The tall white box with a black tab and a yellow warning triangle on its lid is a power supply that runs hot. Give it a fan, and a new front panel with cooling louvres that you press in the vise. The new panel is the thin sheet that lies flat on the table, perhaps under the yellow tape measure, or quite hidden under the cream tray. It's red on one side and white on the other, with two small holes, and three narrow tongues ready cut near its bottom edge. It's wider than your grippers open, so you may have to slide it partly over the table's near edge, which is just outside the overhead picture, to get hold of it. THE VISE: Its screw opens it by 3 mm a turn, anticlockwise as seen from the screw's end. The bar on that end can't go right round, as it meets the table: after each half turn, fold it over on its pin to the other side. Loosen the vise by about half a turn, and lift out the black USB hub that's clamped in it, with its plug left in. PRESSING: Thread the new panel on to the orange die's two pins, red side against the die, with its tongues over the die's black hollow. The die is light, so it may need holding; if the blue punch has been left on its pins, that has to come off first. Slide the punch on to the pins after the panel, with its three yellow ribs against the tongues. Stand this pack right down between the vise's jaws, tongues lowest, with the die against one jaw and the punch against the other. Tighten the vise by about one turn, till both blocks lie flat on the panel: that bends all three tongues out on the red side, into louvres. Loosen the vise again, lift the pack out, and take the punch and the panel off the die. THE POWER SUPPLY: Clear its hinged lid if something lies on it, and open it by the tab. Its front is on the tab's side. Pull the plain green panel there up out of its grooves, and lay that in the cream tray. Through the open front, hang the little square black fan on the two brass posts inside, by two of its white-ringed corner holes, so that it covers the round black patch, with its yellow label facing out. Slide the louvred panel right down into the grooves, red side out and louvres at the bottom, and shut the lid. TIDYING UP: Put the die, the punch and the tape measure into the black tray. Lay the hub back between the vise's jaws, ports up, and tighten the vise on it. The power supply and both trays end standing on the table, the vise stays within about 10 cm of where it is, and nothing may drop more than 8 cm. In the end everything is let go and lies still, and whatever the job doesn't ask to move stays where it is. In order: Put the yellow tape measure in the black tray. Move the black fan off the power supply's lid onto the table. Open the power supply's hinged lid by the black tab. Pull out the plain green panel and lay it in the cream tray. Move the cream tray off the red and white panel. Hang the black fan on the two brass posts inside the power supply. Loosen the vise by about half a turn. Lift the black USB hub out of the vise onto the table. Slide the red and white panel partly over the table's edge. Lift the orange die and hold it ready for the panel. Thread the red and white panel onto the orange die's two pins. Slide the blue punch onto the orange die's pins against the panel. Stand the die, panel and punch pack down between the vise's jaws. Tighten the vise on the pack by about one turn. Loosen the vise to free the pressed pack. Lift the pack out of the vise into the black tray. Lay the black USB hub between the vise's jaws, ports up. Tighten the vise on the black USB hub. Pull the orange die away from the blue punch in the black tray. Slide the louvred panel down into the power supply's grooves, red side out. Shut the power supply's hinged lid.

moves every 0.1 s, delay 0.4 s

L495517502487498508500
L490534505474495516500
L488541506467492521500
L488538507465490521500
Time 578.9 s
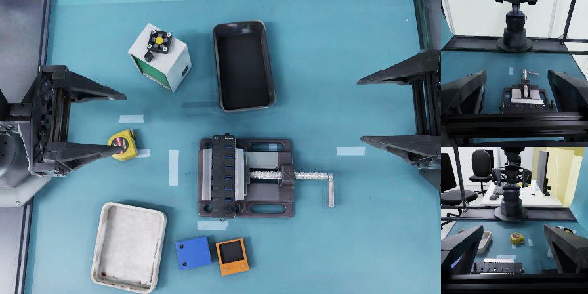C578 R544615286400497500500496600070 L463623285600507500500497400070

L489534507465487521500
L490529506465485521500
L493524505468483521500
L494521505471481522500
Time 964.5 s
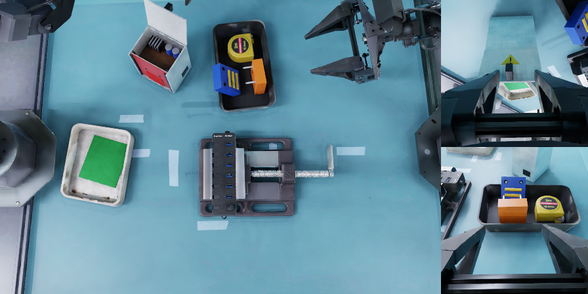C578 R539666330408538489488498599064 L477653353479592466584499446039

L496495507
L489499502504498499500
L483501499505497498500
L483497498506498497500
L489494498505499497500
L493496496503500498500
L495499496
L496495497
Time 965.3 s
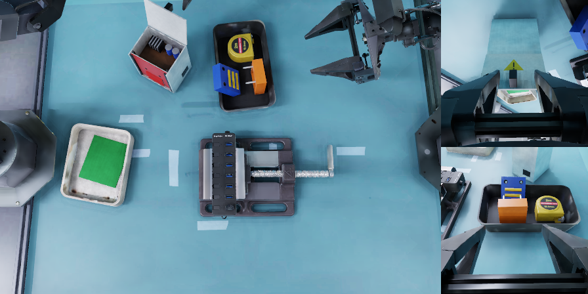C578 R539666330408538489488498599064 L475657353480593468585500448039

L497494498502501498500
L497495497502501498500
L497495497502501498500
L497496496502501498500
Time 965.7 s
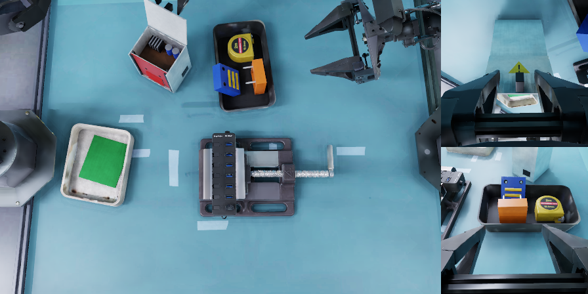C578 R539666330408538489488498599064 L472659352481593469586500449039

L497494497502501498500
L498491498503501498500
L499488498503501498500
L499488499502501499461
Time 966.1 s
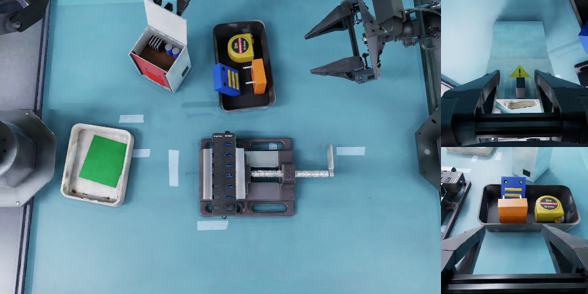C578 R539666330408538489488498599064 L472662352481593468586500449039

L499488499502501499461
L499489499502501499475
L499489500503501499493
L499489500503501498493
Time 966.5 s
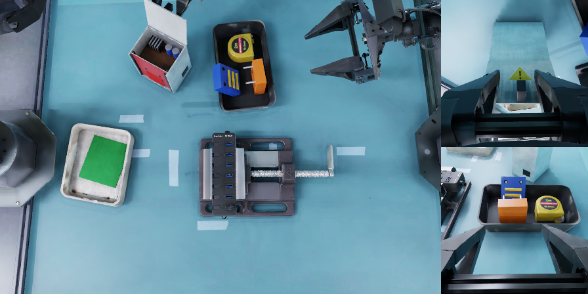C578 R539666330408538489488498599064 L472663351482593469586500449032

L499489500503501499493
L499489499
L499489500
L499489500
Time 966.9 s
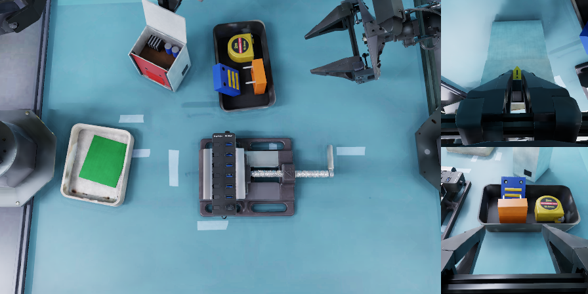C578 R539666330408538490488498599064 L472663351482593469586500449008

L499489500
L499489500
L499489500
L499488500
L499489500
L499489500
L499489500
L499489500
L499489500
L500491500
L500491499
L500491500
L499491493509500493493
L497491488517500488493
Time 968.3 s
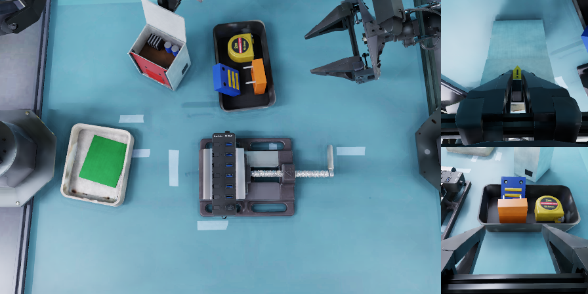C578 R539666330408538490488498599064 L471662351481594470585501448008

L494491484524500484493
L494492482527501483493
L493495483528501482493
L494498483528501482493
L493502484528501482493
